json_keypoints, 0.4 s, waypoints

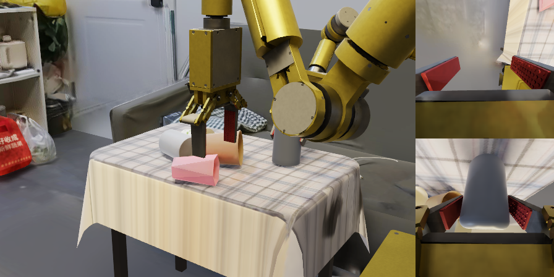R 471 22 65, 0 73 -69, -100 -5 -5, 71. L 407 436 166, 0 1 -100, 1 -100 -1, 83. Camera -19 1060 428, 55 -78 -31, -82 -58 0
{"right": {"points": [471.0, -65.6, 147.9, 516.0, 23.9, 67.7, 425.6, 19.4, 63.2]}, "left": {"points": [407.6, 435.3, 286.3, 408.0, 384.6, 166.0, 406.9, 487.6, 166.7]}}

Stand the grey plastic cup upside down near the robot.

{"right": {"points": [470.6, -65.4, 148.2, 522.4, 24.1, 68.4, 419.6, 19.8, 63.4]}}
